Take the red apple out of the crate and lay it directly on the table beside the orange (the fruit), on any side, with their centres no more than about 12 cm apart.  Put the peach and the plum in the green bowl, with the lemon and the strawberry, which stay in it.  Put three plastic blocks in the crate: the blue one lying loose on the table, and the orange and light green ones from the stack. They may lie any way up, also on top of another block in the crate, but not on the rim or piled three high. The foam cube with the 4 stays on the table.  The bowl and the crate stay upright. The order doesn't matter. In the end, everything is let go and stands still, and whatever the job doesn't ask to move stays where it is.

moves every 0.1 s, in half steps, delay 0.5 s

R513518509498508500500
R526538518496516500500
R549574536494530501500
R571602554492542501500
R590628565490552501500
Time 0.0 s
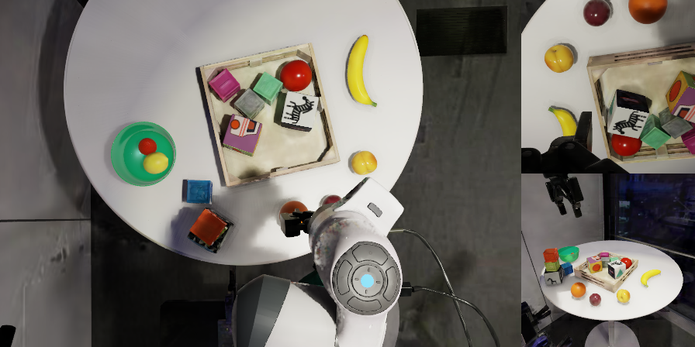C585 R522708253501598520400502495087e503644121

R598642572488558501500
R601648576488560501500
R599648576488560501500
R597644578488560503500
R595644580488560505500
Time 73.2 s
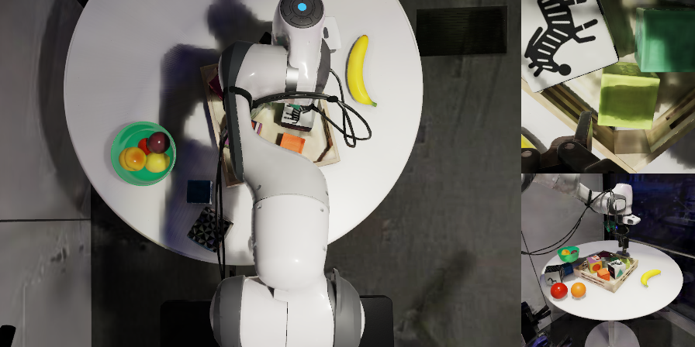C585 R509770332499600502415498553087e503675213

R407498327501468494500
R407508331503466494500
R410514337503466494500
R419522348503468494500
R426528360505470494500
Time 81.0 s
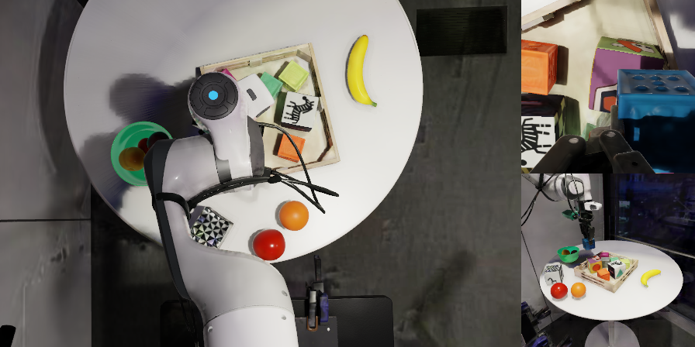C585 R481754299502600503402501519049e497649183

R486532523496496504490
R485514515499496506490
R485500513501496506490
R485490511501496506490
R485488511501494506490
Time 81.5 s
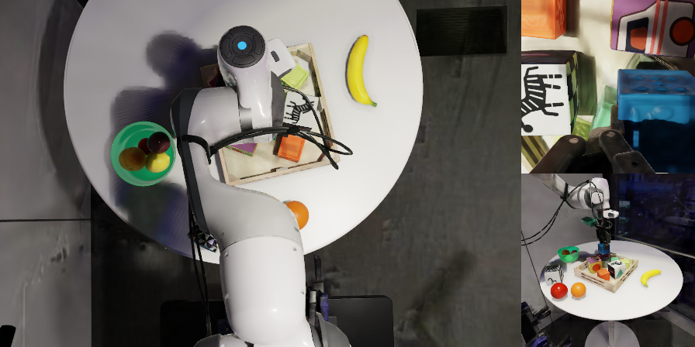C585 R490766316502600501403502523049e498661201

R485488509501494506490
R487490507501496506490
R487490507501494506490
R487492507501494506490
R487492507501494506490
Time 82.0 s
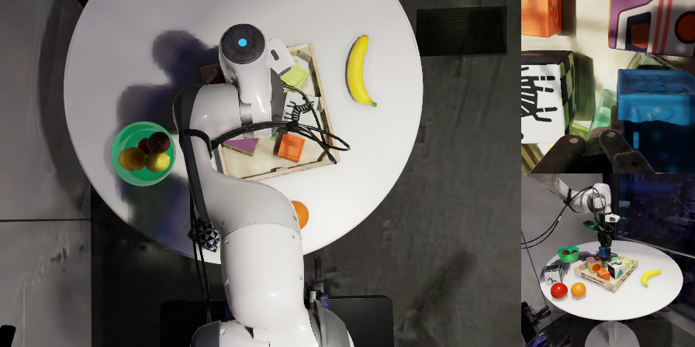C585 R490770317502600500403502523049e498664204

R487492507501494506490
R487492507501494506490
R487492507501494506490
R489492507
R492494505
R494498503
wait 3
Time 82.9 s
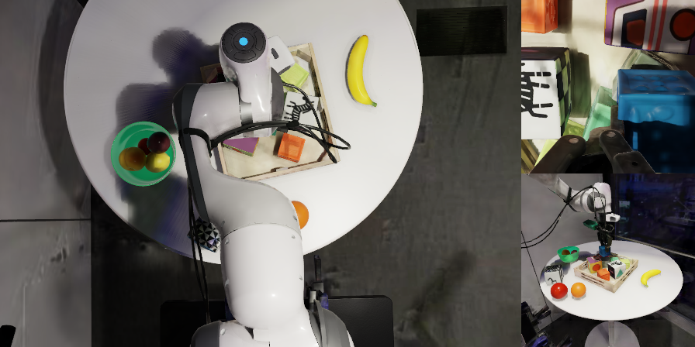C585 R490769318501600500402501522049e498664204

R500500496
R500500496
R500498496
R500498496
R500498496
R500498496
R500516498
R500534500
R500546500
R500552502
R501546506
R501536506
R501520506504502500519
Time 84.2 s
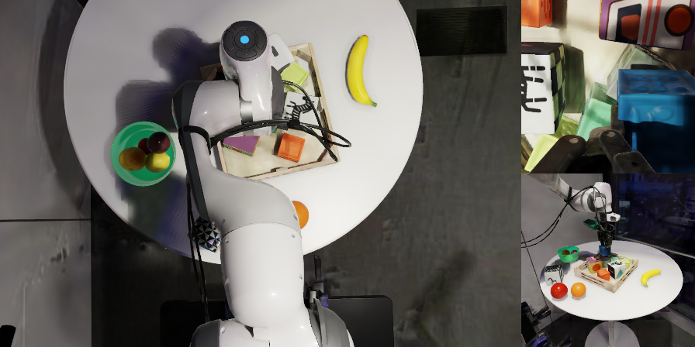C585 R489769319500600500402500521049e498665205

R500510504504502500519
R500502504504502500519
R500500504504502500512
hold
hold
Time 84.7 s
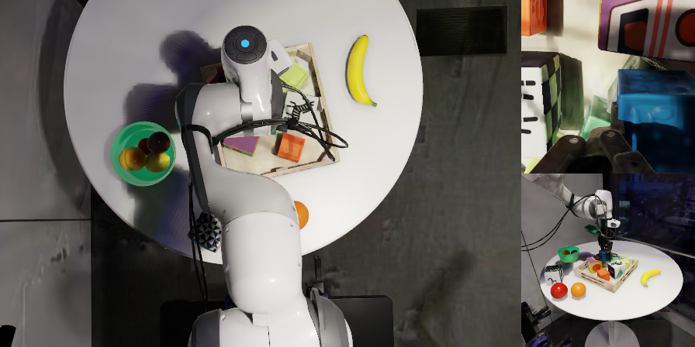C585 R489777318500600498402500521049e497667207

hold
hold
hold
R502502496
R501504494
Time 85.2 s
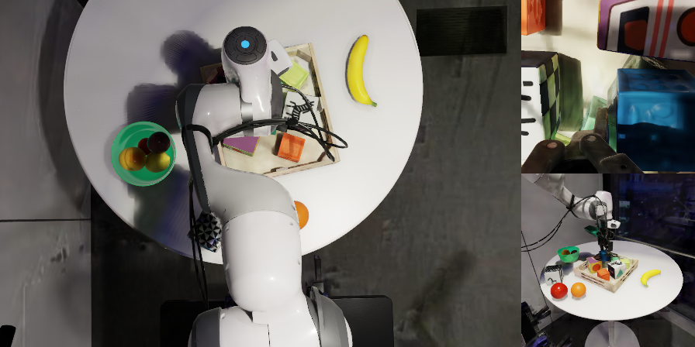C585 R489778319500600499402500521068e497668208

R501502494
R501500494
R500498496
R500498496
R500498496
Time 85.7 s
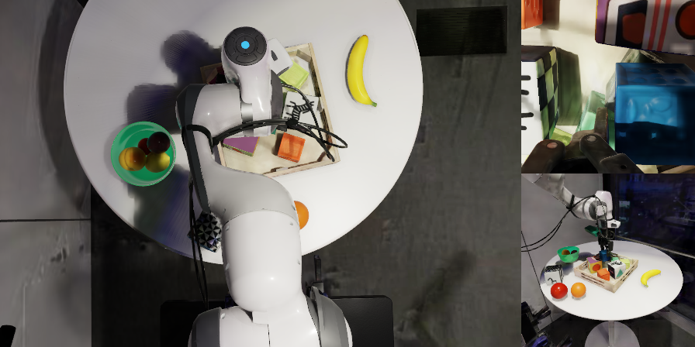C585 R489778320500600500402500521068e497668208

R501462492
R501426486
R501380486
R502346482
R503342484
R501354488
R501390492496500498519
R502422496494500499519
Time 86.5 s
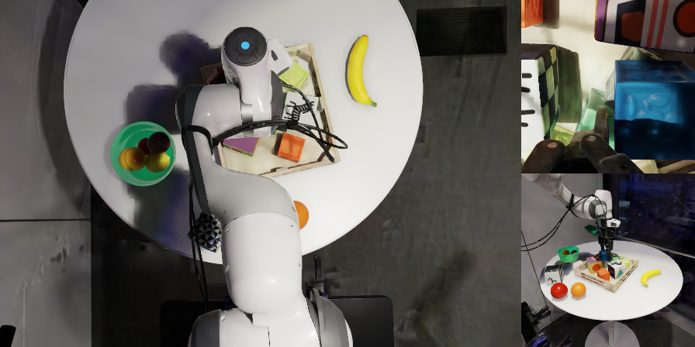C585 R489775320500600501402499521068e497666206

R502458498494500499516
R502478498494500499507
R502490496
R502494496
R502494496
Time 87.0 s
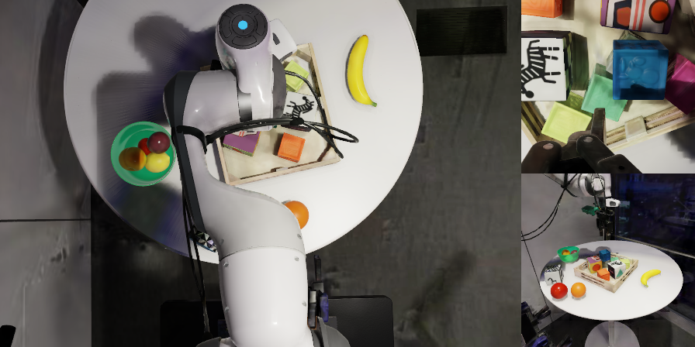C585 R489750319500600503402499521076e498660200

R502494498
R502494498
R502494498
R502494498
R502494498
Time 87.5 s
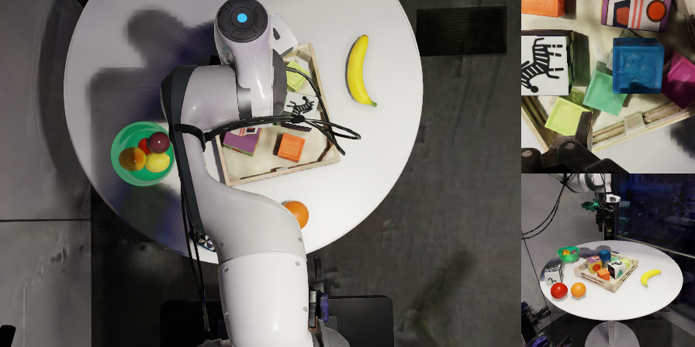C585 R489746319500600502402499521087e498660199

R502496500
hold
hold
hold
hold
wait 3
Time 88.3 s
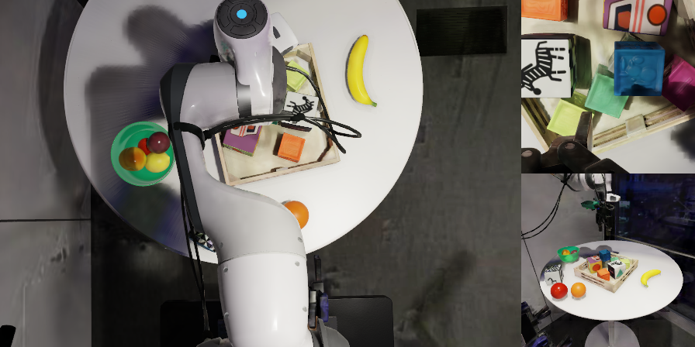C585 R489745319500600500402500521087e498660200

hold
hold
hold
hold
hold
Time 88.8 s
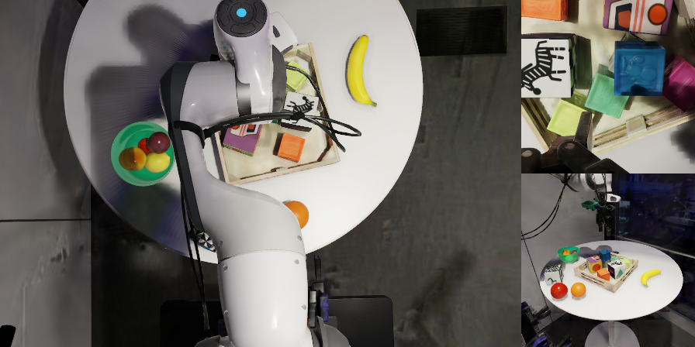C585 R489746319500600500402500521087e498660200

hold
hold
hold
hold
hold
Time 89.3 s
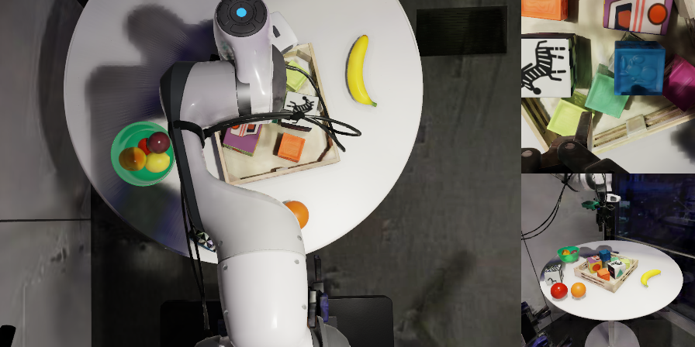C585 R489746319500600500402500521087e498660200

hold
hold
hold
hold
hold
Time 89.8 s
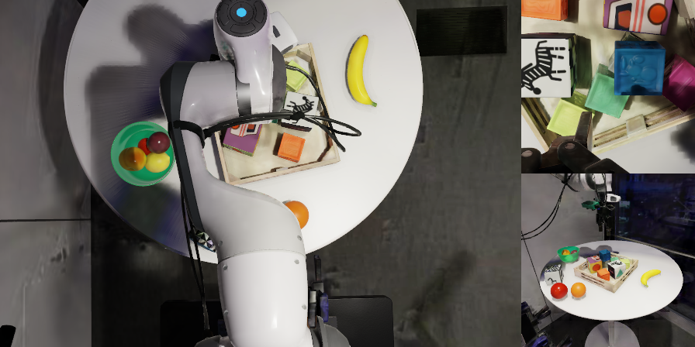C585 R489746319500600500402500521087e498660200

done
